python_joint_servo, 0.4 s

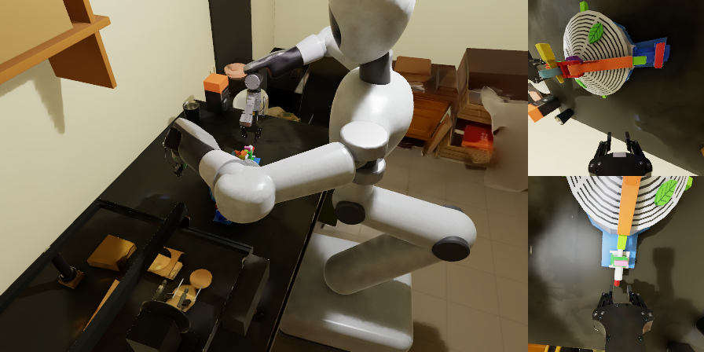R joints 84 53 -103 -87 20 23 60, 437 -218 73, 2 23 -97, 99 11 4, 33. L joints -88 37 99 -72 38 -39 -29, 573 114 162, 33 -41 -85, 9 91 -41, 32. Camera 44 879 976, 21 -69 -69, -96 -29 0
right.servo_j([1.473, 0.920, -1.802, -1.526, 0.351, 0.399, 1.048])
right.gripper.move(0.033)
left.servo_j([-1.542, 0.650, 1.729, -1.260, 0.672, -0.687, -0.502])
left.gripper.move(0.032)

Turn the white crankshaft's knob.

right.servo_j([1.455, 0.896, -1.804, -1.484, 0.373, 0.441, 1.054])
right.gripper.move(0.032)
